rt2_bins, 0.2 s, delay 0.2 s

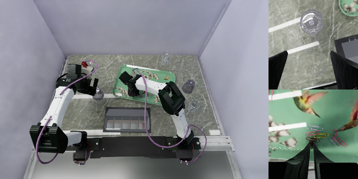R 334 -5 22, 40 -5 -92, -10 -100 1, 6. L 290 276 168, 54 -16 -83, -29 -96 -1, 86. Camera -178 6 948, 52 -1 -86, -1 -100 1

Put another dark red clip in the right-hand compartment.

0 126 128 136 127 129 128 252 128 128 128 128 128 128 0
